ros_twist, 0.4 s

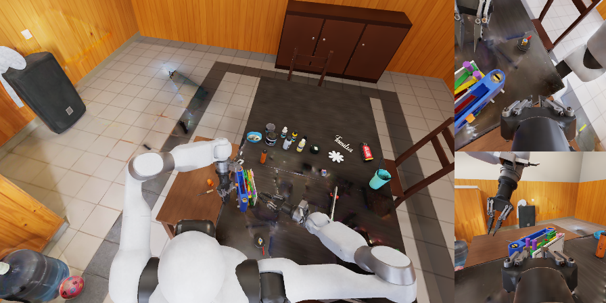R 428 -256 145, 61 76 -25, 78 -63 0, 25. L 383 -77 141, -48 -9 -87, -71 62 32, 17. Camera -119 -62 1162, 63 -1 -77, 1 -100 2

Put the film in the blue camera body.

right_twist: {linear: {x: 0.087, y: -0.124, z: -0.015}, angular: {x: -0.21, y: 0.14, z: -0.28}}
right_gripper: {position: 0.025}
left_twist: {linear: {x: 0.000, y: 0.000, z: 0.000}, angular: {x: 0.00, y: 0.00, z: 0.00}}
left_gripper: {position: 0.018}
